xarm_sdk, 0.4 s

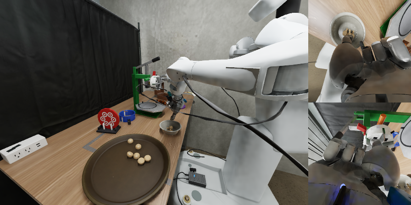R 513 -15 308, 94 18 -29, -2 -81 -59, 23, tips -19 -140 243, -16 -170 242, -3 -140 142, 17 -141 135, 35 -148 125. L 390 175 86, 47 16 -87, 11 -99 -13, 30, tips -60 145 223, -59 185 224, -30 149 127, -9 151 124, 10 157 116. Camera 279 780 407, 33 -88 -34, -94 -35 -1
right.set_servo_cartesian([513.0, -14.9, 308.3, -116.4, -49.2, -58.4])
right.set_gripper_position(203)
right.move_thumb(-19.0, -140.2, 242.8)
right.move_index(-15.8, -170.1, 241.8)
right.move_middle(-3.3, -139.6, 141.7)
right.move_ring(16.8, -141.4, 135.3)
right.move_little(35.0, -147.6, 124.6)
left.set_servo_cartesian([390.4, 174.5, 85.7, -171.7, -28.5, 2.2])
left.set_gripper_position(265)
left.move_thumb(-60.3, 145.0, 223.0)
left.move_index(-59.0, 184.7, 224.4)
left.move_middle(-30.1, 149.3, 127.2)
left.move_ring(-9.0, 150.7, 123.6)
left.move_little(10.4, 156.8, 115.9)

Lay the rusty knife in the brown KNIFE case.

right.set_servo_cartesian([483.1, -27.5, 307.1, -117.7, -46.3, -58.9])
right.set_gripper_position(224)
left.set_servo_cartesian([409.3, 175.2, 138.4, -174.8, -26.2, 8.8])
left.set_gripper_position(286)
left.move_thumb(-60.1, 145.3, 222.9)
